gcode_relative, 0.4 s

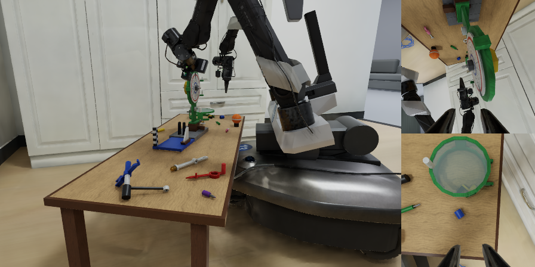R 258 -482 464, 5 1 -100, 12 -99 0, 26. L 320 16 589, 1 -95 -30, 98 -6 21, 30. Camera 76 1048 600, 21 -95 -25, -98 -21 0

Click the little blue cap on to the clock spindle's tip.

T1 G91 G1 X-3.2 Y1.4 Z-35.3 A1.1 B-5.5 C12.6 S31.3
T2 G91 G1 X0.0 Y0.0 Z0.0 A0.0 B0.0 C0.0 S29.9
